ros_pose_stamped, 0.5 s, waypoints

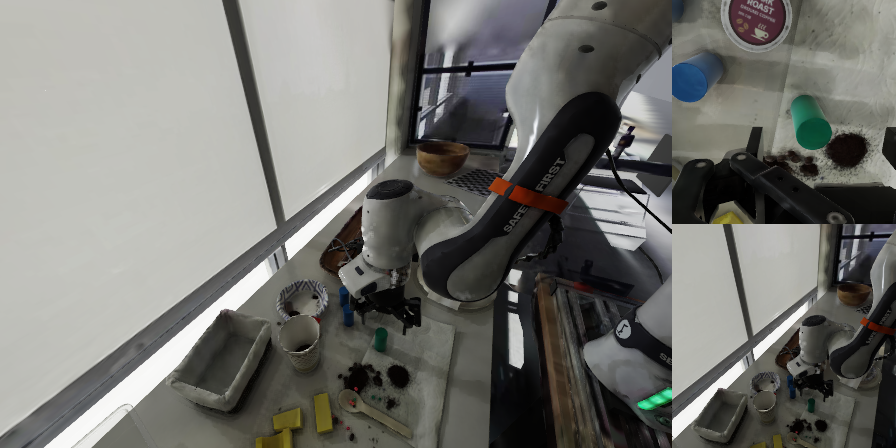R 451 155 79, -4 2 -100, -98 -19 3, 88. Camera 362 467 579, 45 -70 -56, -86 -51 -6
pose: {position: {x: 0.4512, y: 0.1546, z: 0.0795}, orientation: {x: 0.770, y: -0.637, z: -0.020, w: 0.006}}
gripper: {position: 0.0882}

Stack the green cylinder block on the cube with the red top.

pose: {position: {x: 0.4513, y: 0.1581, z: 0.0625}, orientation: {x: 0.774, y: -0.634, z: 0.000, w: 0.002}}
gripper: {position: 0.0880}
